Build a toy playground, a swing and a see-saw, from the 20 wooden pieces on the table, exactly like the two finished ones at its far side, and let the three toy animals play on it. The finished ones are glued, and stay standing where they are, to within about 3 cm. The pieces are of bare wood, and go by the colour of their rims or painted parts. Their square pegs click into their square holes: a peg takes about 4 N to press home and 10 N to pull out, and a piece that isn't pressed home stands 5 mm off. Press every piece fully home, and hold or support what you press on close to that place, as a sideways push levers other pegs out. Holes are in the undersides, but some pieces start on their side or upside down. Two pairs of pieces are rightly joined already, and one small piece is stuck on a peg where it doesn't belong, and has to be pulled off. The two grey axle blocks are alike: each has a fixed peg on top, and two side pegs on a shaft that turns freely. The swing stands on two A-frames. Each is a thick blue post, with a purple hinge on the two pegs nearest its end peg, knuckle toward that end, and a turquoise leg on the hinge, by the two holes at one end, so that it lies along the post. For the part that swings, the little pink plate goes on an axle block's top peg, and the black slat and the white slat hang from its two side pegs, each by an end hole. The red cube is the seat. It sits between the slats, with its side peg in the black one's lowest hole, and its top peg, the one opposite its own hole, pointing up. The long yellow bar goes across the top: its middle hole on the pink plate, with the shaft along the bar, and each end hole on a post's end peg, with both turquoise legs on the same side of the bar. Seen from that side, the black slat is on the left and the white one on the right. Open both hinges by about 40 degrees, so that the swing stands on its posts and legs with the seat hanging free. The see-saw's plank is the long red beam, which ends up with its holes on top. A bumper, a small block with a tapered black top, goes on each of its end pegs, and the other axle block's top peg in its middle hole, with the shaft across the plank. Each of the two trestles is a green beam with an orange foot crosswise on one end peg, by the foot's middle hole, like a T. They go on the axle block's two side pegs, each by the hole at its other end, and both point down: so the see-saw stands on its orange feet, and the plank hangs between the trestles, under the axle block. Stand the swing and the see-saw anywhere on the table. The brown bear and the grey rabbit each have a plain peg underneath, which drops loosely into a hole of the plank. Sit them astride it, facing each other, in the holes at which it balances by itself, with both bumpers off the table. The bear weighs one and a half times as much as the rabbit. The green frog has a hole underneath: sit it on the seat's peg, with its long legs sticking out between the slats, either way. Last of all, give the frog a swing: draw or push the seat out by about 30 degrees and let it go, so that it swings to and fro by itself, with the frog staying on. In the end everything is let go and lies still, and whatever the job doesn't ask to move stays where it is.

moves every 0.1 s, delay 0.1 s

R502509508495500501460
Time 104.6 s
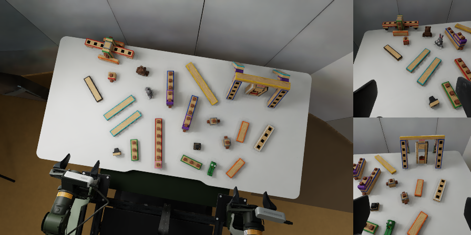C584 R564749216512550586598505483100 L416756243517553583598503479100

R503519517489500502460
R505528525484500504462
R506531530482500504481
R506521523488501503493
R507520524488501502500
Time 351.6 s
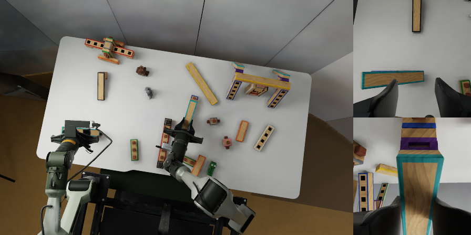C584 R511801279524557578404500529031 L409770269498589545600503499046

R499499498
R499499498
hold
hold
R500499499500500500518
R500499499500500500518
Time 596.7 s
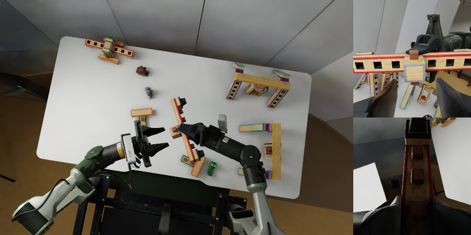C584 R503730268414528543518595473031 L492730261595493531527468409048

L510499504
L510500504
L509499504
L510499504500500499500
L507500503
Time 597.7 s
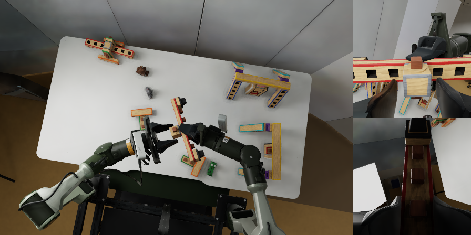C584 R503730268414528543518595473031 L499730264595493531527468409048

L503499501
hold
hold
hold
L500500500500500500460
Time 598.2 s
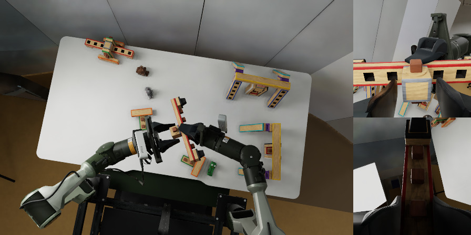C584 R503730268414528543518595473031 L500729265595493531527468409048

L500500500500500500460
L500500500500500500466
L500500500500500500470
L500500500500500500470
L500500500500500500470
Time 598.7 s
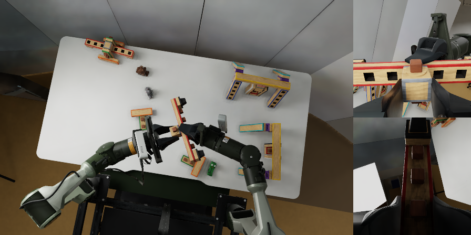C584 R503730268414528543518595473031 L500729265595493531527468409031

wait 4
R500500500500500500517
R500500500500500500517
R500500500500500500516
L500498499
L499497499
R500502499 L499497499
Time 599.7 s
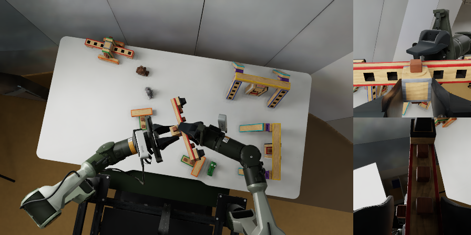C584 R503730268414528543517595473048 L500730265595494531528468410031

L500497499
L500497499
L499497499
L500497499
L500498499
L500498499
L500498499
R509499495 L488501490502500500490
R519496491 L477504481503500502490
R520495489 L474505478504500503490
R513504488500497495500 L473513477506500506490
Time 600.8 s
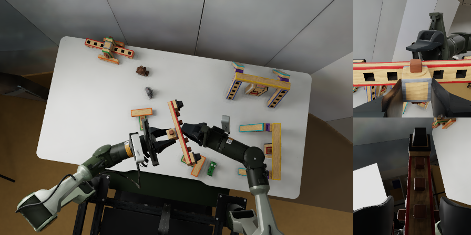C584 R507729267415527544517595473048 L497729261595492530527469409031

R506514487500494490500 L472521478508499509490
R504522487500493487500 L469528477509499512490
R503517491500495490500 L478523485507499510490
R499520493501494489500 L480529488507499513490
R494526493502492486500 L479535490508498515490
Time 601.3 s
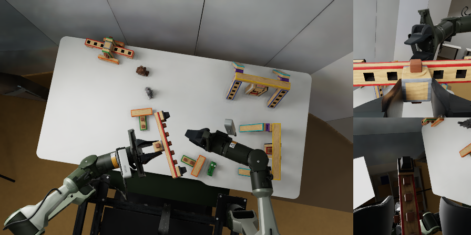C584 R509733263416537539529592476048 L486734252596496529528482406031

R493525494502492486500 L481535491508498515490
R493531495503491484500 L483541497508498518490
R494536497504491482500 L484545502508498521490
R496528500503493486500 L488537504506498517490
R497529500504493485500 L490539509504498519490
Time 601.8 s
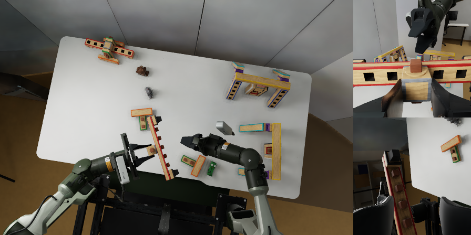C584 R506745257420553527551585485048 L479747250594513530530501405031

R497532499504491484500 L491541516503498520490
R497527500504493486500 L492537516502498518490
R498527500504492486500 L493538522501498518490
R498528499505492486500 L494538527500498519490
R498527499504491487500 L495536528500498519490
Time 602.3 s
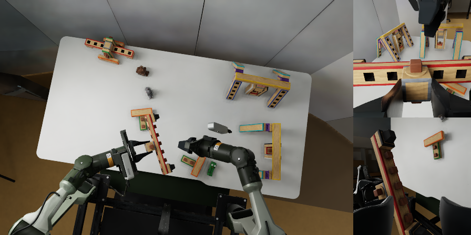C584 R505754255427565521565576494048 L477758254590530531529510405031

R499527499504491487500 L494537531499499518490
R500528498504491487500 L494536534499499517490
R500528498505491486500 L493537537499499517490
R500522500504494490500 L494527527499499513490
R500523500503493490500 L494526529500499512490
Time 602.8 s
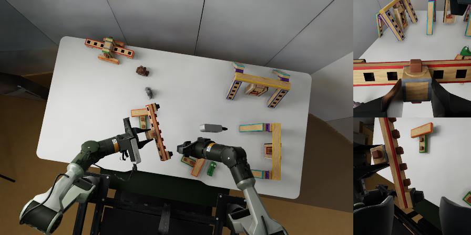C584 R505763252436575515576564508048 L476771266582549529526514404031

R501525499503492490500 L495527533499500512490
R501528497504490488500 L495530539499500513490
R501522499504493490500 L495524530500499510490
R501523498504491490500 L496522531500498508490
R501527497504490488500 L498521536500498507490
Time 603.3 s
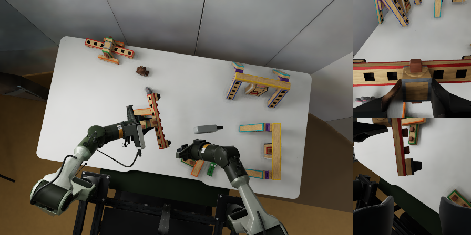C584 R505771249444583510582553521048 L477779278576559527522516404031

R501527497504490488500 L499520536501499507490
R502531496504487487500 L497515524501499506490
R503534495505485485500 L496510512500499505490
R503537494506482484500 L495508506500498504490
R504538493506481484500 L495507505500498503490
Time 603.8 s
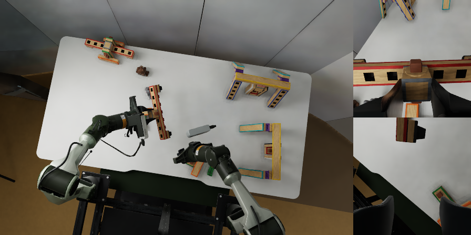C584 R506780246456590505584539537048 L478783286574561527520518404031

R504537493506480484500 L495507504500497503490
R504537493506479484500 L495506504500498503490
R503536493506478485500 L496505503
R503536494505478486500 L497504502
R502535494505478487500 L498502501
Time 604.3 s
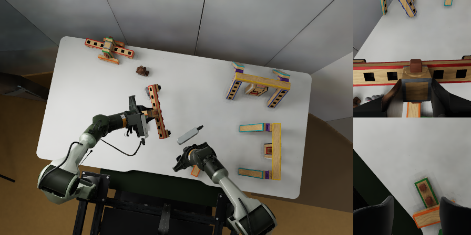C584 R508794241475597500576519562048 L477784287572563528521519404031

R502534494505478487500
R501532495504478488500
R501529496504480489500
R500525497503484492500
R499521499503488494500
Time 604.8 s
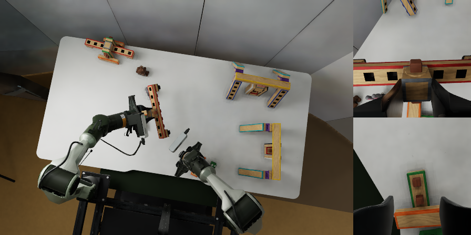C584 R509805238492600499557506582048 L476785287572563528521519404031

R499518500502491496500
R499516500502493497500
R498514500502494498500
R498514500502494498500
R498514499501495498500
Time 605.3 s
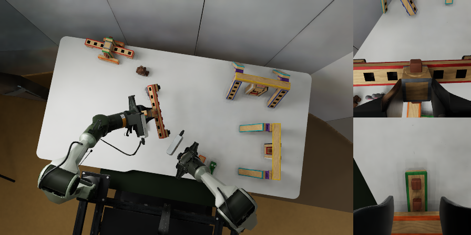C584 R509810237497600500548502587048 L476785287572563528521519404031

R499514499501495498500
R499511500501496499500
R499508500501497500500
R498506501
R498505501
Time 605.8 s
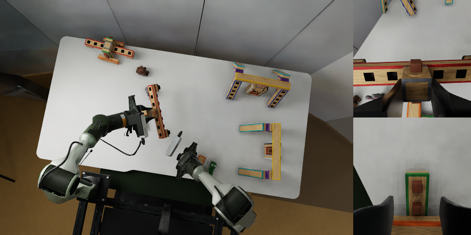C584 R509813237498600500545501589048 L476785287572563528521519404031

R499505500
R499505500
R499504500
R499502500
hold
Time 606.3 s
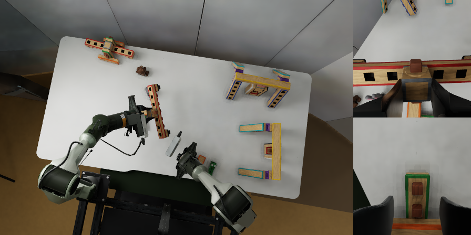C584 R509814237498600500544501590048 L476785287572563528521519404031

hold
hold
R500507500
R500512500
R500514500
R500509501
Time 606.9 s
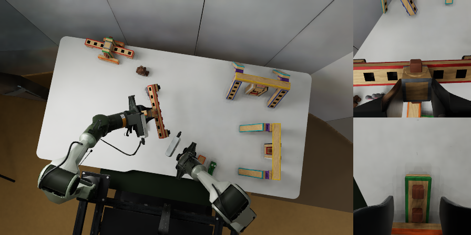C584 R509817237498600500543501590048 L476785287572563528521519404031

R500507501
R501507502
R501509502
R501509502
R501509501
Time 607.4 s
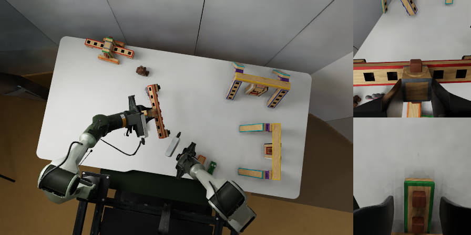C584 R509820237498600500542501591048 L476785287572563528521519404031

R501507501
R501504501
R501501501
R501500502
R502500501
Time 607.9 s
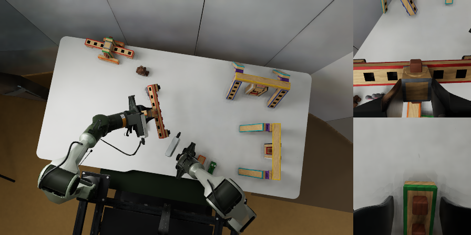C584 R509822237498600500542500591048 L476785287572563528521519404031

hold
hold
hold
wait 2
R500500500500500499460
R499499501500500499460
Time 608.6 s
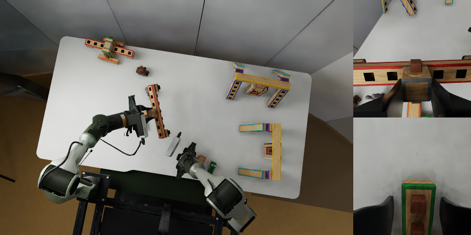C584 R509823237498600500543500590041 L476785287572563528521519404031

R499499500500500500465
R499500500500499500469
R499500500500499500469
R499499500500500500469
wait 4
R500488505502500501490
R501477509504500501490
R503473523510501503490
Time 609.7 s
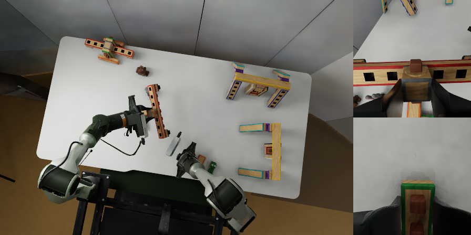C584 R509821238498600502543499590031 L476785287572563528521519404031

R504474534516501505490
R505481531514502505490
R503483534516501507490
R503483536518500509490
R502486529515500508490
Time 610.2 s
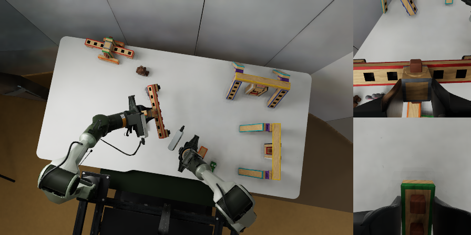C584 R511813251492597521544485588031 L476785287572563528521519404031

R499483528515499510490
R497479529516497513490
R493475527516495517490
R489472522515493520490
R485471509511490521490
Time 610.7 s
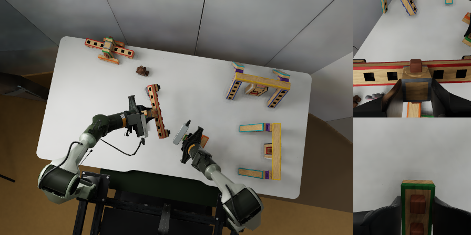C584 R510808261477590538546475585031 L476785287572563528521519404031

R483471500509487521490
R482471486503485521490
R482472475499483521490
R486474464494482519490
R489475457492482517490
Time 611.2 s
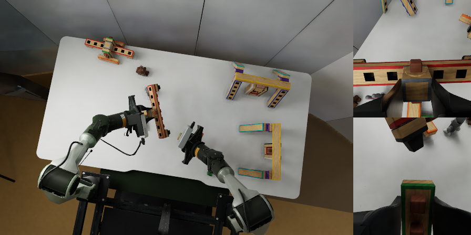C584 R504797259445575537536481591031 L476785287572563528521519404031

R493482466493487511490
R494487466493488508490 L509505489498503500490
R495490466492488507490 L518510477496507501490
R497492473493491505490 L517510479497507501490
R498494483496495504490 L517514473495508501490
